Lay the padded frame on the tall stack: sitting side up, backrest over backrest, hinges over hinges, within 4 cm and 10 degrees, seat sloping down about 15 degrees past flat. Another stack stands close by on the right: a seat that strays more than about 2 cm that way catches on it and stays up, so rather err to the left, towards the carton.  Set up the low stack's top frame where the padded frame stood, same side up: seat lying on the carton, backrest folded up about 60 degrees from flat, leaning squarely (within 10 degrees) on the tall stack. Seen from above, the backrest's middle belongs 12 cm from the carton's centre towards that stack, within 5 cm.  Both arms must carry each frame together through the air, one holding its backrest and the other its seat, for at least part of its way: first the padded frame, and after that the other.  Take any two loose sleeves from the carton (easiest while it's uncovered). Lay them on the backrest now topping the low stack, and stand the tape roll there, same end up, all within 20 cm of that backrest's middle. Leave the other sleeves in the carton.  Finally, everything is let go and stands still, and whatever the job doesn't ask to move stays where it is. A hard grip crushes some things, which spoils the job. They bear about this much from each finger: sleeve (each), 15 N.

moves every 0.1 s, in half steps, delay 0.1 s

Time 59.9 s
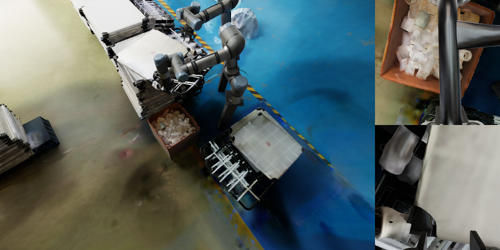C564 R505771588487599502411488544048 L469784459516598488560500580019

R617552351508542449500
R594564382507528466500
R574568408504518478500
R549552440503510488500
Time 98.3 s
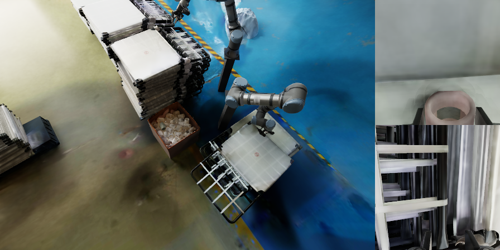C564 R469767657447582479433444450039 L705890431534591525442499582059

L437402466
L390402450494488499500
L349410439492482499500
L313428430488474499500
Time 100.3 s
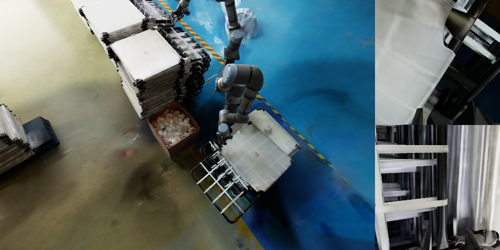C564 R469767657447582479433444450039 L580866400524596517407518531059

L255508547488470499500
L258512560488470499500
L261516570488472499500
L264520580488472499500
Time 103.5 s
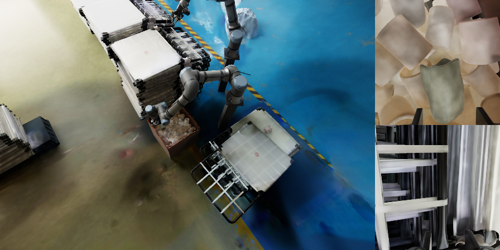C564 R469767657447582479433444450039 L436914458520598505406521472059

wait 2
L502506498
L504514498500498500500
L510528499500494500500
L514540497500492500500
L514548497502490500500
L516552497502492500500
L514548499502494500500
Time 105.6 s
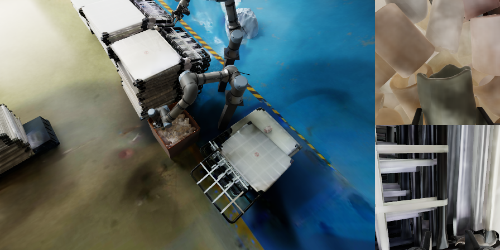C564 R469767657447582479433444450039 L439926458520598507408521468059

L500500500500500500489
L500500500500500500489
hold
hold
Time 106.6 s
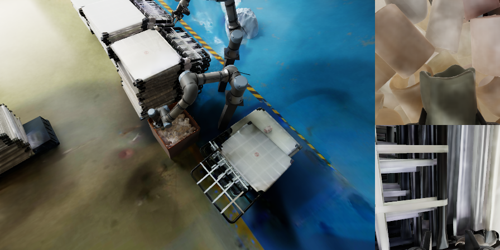C564 R469767657447582479433444450039 L439926458520598507408521468050

L500500500500500500506
hold
hold
hold
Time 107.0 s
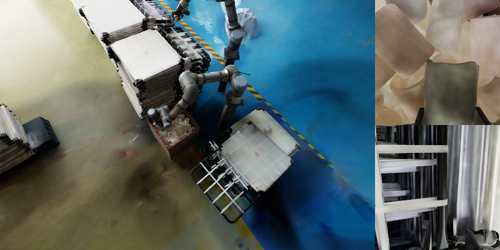C564 R469767657447582479433444450039 L439926458520598507408521468054

hold
L500500500500500500493
L500500500500500500493
L500500500500500500493
hold
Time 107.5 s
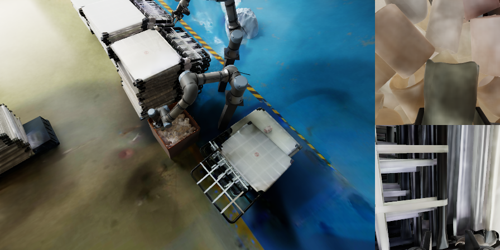C564 R469767657447582479433444450039 L439926458520598507408521468047

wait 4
L498486500
L494470497
L492434495
L489400491
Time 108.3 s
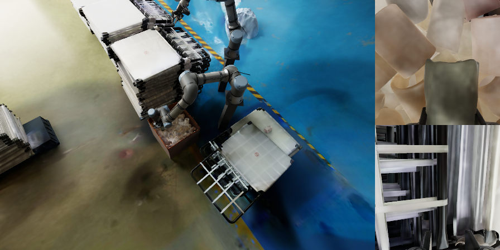C564 R469767657447582479433444450039 L439924458520598507408521468047

L503356484
L520322480
L549300468
L572290460500502500500
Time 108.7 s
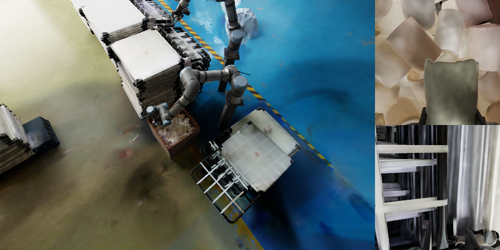C564 R469767657447582479433444450039 L440907456520598507408521468047

L611312445500508502500
L642336432500514502500
L674380418500518504500
L695414408500522504500
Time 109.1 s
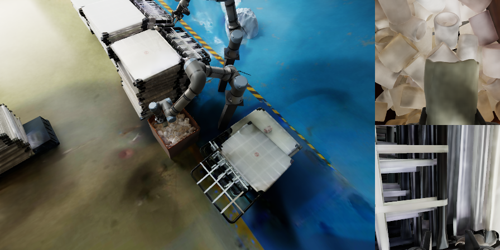C564 R469767657447582479433444450039 L454885449520598507407521471047

L709440403499524506500
L715456400501526506500
L719464400501528506500
L721468398501528506500
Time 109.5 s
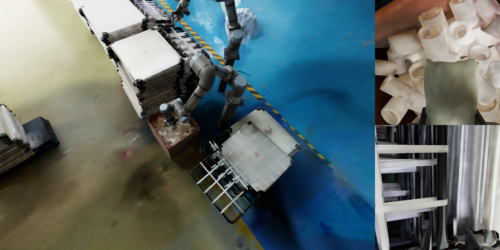C564 R469767657447582479433444450039 L482878435518598505403519482047

L721470398502528504500
L721470398502528504500
L721470398500528504500
L721472400500528504500
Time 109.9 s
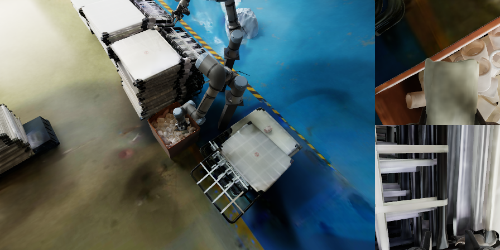C564 R469767657447582479433444450039 L509875423517599504402517494047

L723472401499528506500
L723472401501528506500
L725472405501528506500
L725474407502528504500
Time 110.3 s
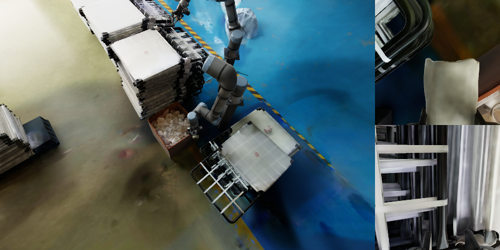C564 R469767657447582479433444450039 L533872412515599503401515504047

L728476415502528504500
L730478421500528504500
L735480432499530506500
L736482440499530506500
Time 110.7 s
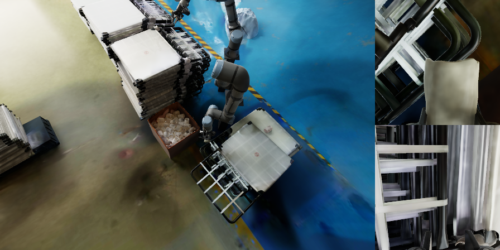C564 R469767657447582479433444450039 L560870402513599502402513516047

L741484452501530506500
L742486462501532506500
L743488475502532504500
L744490485502532504500
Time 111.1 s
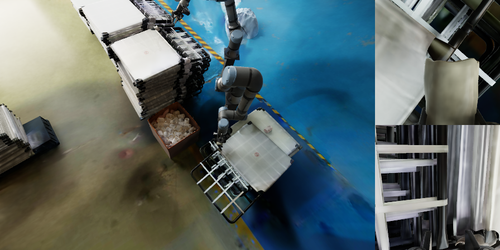C564 R469767657447582479433444450039 L593868395511599501405510530047

L745494497500532504500
L744496507499532506500
L743500519499532506500
L742504529501534506500
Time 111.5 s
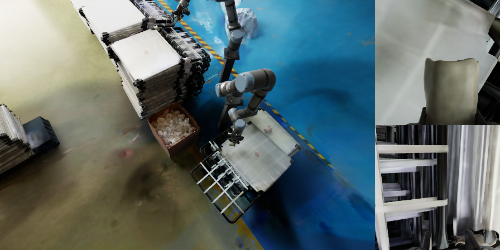C564 R469767657447582479433444450039 L619867395509600500409508541047

L741506541501534506500
L741508549502534504500
L740510557502532504500
L740510561502532504500
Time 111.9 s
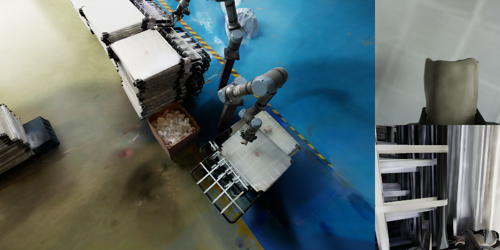C564 R469767657447582479433444450039 L651868400506600500417505555047

L739512565502532504500
L739512567501532506500
L739512567501532506500
L739512567501534506500
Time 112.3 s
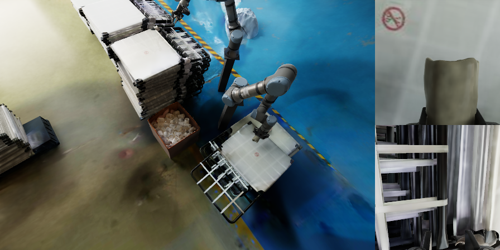C564 R469767657447582479433444450039 L677870407504600500423503564047

L737514566501534506500
L737516566501534506500
L718546561502530504500
L696576557502526504500
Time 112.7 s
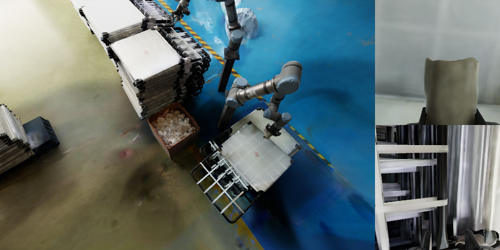C564 R469767657447582479433444450039 L708873415501600500434501575047

L645598542500520504500
L598610528500514502500
L557600517500508502500
L531586509
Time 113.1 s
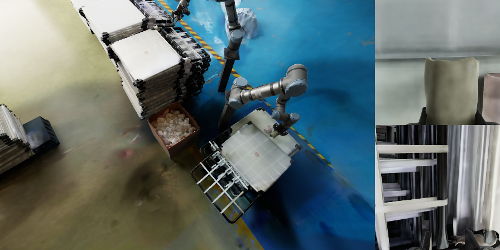C564 R469767657447582479433444450039 L722885419500600501439500580047

L516560503
L508538503
L506520501
L504510500
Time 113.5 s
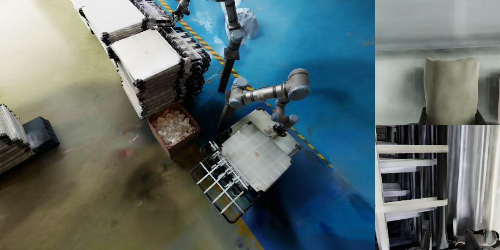C564 R469767657447582479433444450039 L723891420500600501440499580047

L504504500
hold
hold
hold
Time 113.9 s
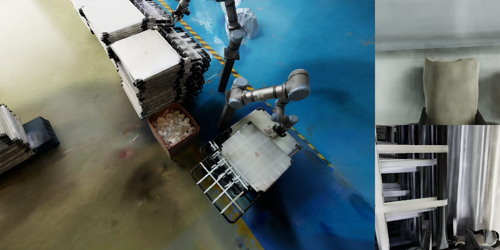C564 R469767657447582479433444450039 L724891420500600501440500580047

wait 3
L498498500500500500530
L498498500500500500530
L498476500500500500530
L498454498500500500530
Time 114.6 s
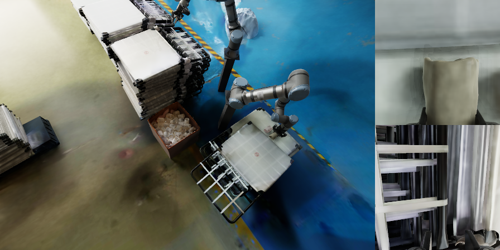C564 R469767657447582479433444450039 L724890420500600501440500580069

L481418492500506498515
L461388487500510498500
L408396468503526494500
L362414452503540492500
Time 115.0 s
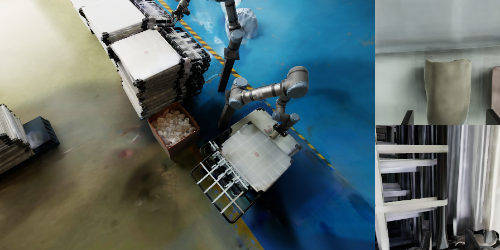C564 R469767657447582479433444450039 L721881419501600500442500581077

L320442440505554490500
L297462432503562488500
L283474429503566488500
L277482431503568488500
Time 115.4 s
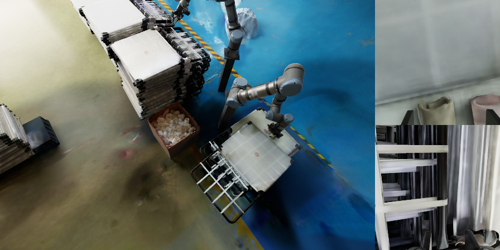C564 R469767657447582479433444450039 L699874411505600501462501592077

L273486434503570488500
L270490440503572488500
L268492446503574490500
L265494452503576492500
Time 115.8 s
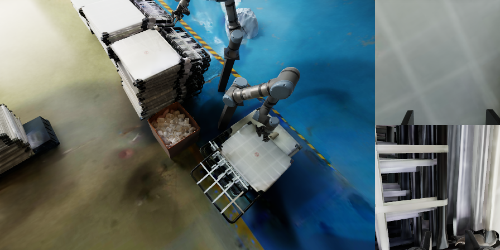C564 R469767657447582479433444450039 L668872402511599500494501600077

L263496460501578494500
L260500465501580494500
L260502471500582496500
L259504475500582496500
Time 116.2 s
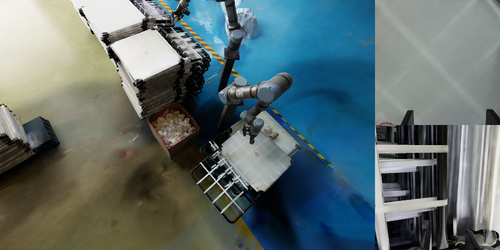C564 R469767657447582479433444450039 L640872396512599496527500596077

L259504481500584498500
L258506487500586498500
L259506501500588500500
L260506514500588500500
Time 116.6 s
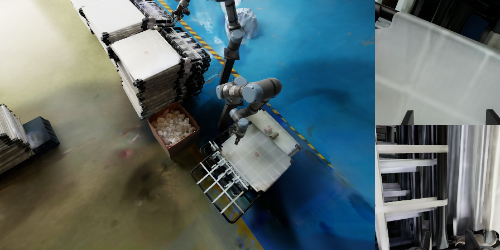C564 R469767657447582479433444450039 L614872394511599492555500583077

L262508534500590500500
L265508550500590500500
L271508573500590500500
L279508594500590500500
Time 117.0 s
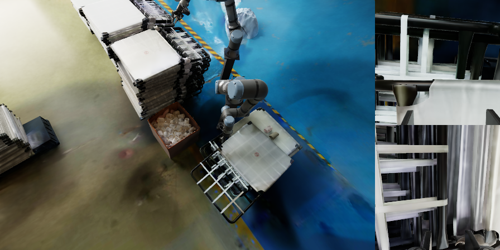C564 R469767657447582479433444450039 L586873398508599489582500557077

L291508617500590500500
L302506636500588500500
L318506657500586498500
L329506672500582498500
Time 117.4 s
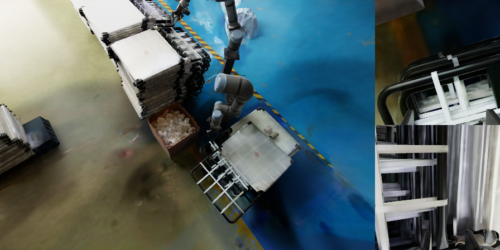C564 R469767657447582479433444450039 L560874412503599486597500523077

L344506685500578498500
L355506694500576500500
L364506701500574500500
L370506704500572500500
